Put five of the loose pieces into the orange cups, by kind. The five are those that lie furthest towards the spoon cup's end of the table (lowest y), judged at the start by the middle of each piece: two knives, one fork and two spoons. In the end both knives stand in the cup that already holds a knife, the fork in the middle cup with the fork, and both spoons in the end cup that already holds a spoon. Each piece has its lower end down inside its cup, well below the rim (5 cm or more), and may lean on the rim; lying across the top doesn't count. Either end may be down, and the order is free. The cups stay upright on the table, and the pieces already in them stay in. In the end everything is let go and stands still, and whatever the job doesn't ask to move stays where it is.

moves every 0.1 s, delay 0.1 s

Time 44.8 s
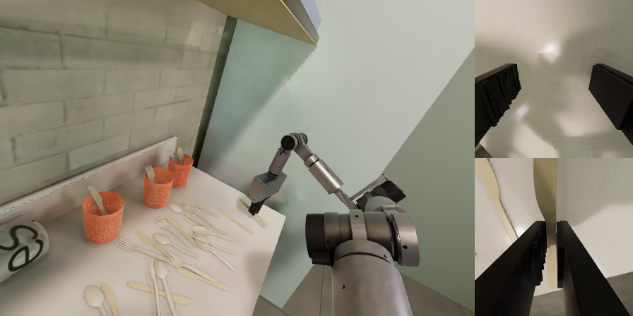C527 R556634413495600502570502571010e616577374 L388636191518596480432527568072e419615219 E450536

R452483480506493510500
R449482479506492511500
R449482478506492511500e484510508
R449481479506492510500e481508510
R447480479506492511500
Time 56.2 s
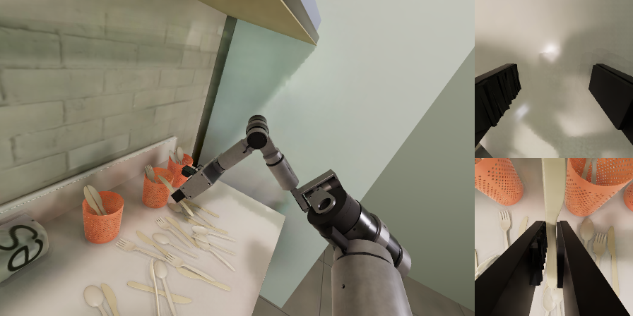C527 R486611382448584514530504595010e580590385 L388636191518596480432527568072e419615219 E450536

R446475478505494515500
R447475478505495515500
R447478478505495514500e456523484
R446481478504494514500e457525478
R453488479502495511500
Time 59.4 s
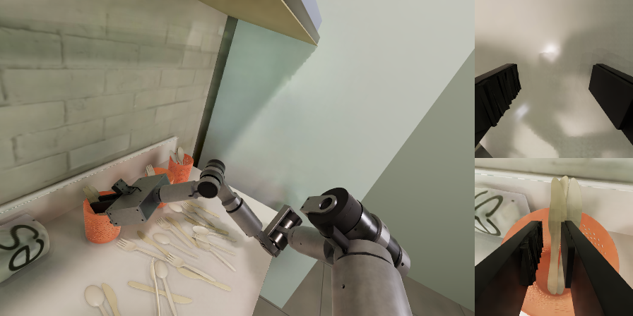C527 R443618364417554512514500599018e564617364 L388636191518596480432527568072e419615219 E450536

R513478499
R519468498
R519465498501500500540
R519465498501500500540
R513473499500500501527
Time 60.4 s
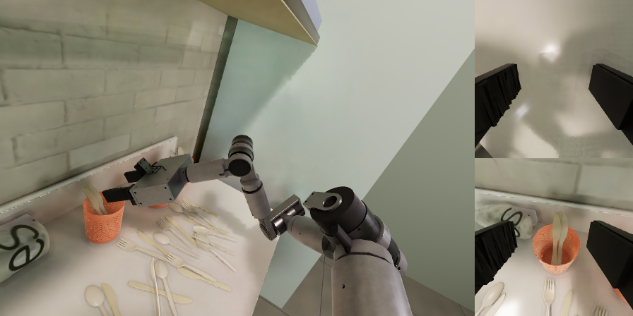C527 R455598362417554512514500599072e561610372 L388636191518596480432527568072e419615219 E450536

hold
hold
hold
hold
hold
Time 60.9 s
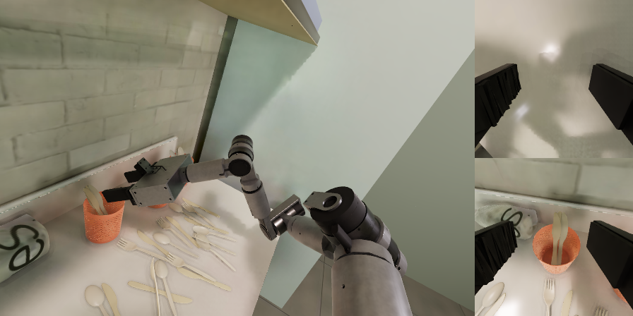C527 R455598362417554512514500599072e561610372 L388636191518596480432527568072e419615219 E450536

hold
hold
hold
hold
hold
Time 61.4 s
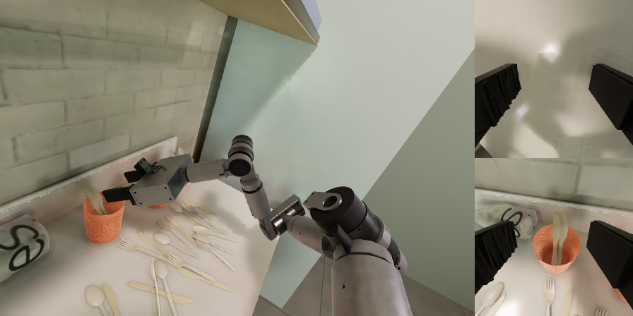C527 R455598362417554512514500599072e561610372 L388636191518596480432527568072e419615219 E450536

done
